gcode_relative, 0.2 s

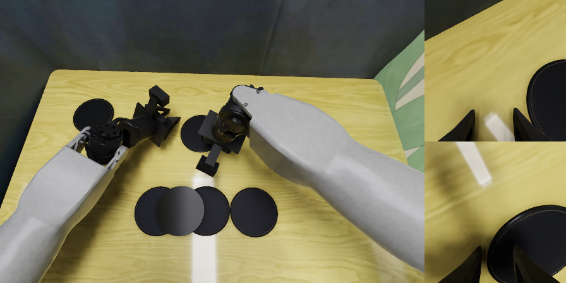R 500 -111 16, 10 22 -97, 40 89 24, 31. L 579 9 18, 64 -50 -58, -66 -75 -7, 38. Camera 274 -106 547, 40 0 -92, 0 -100 0

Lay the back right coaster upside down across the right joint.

T1 G91 G1 X0.8 Y0.0 Z-2.9 A0.0 B0.0 C0.0 S31.8
T2 G91 G1 X-4.4 Y-7.2 Z-3.3 A0.0 B0.0 C0.0 S37.7
